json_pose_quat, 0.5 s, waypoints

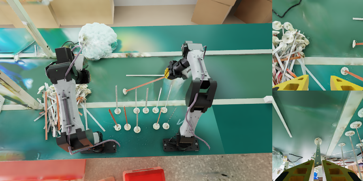R 358 -168 176, 0 54 -84, -100 -4 -2, 9. L 273 272 302, 48 -3 -88, 0 -100 3, 26. Camera -183 17 980, 49 0 -87, -2 -100 -1
{"right": {"position": [0.358, -0.168, 0.176], "rotation": [0.203, -0.694, 0.663, 0.195], "gripper": 0.009}, "left": {"position": [0.273, 0.272, 0.302], "rotation": [0.013, 0.968, 0.001, 0.249], "gripper": 0.026}}

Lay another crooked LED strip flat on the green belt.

{"right": {"position": [0.356, -0.190, 0.096], "rotation": [0.191, -0.678, 0.679, 0.209], "gripper": 0.000}, "left": {"rotation": [0.014, 0.969, 0.001, 0.249]}}
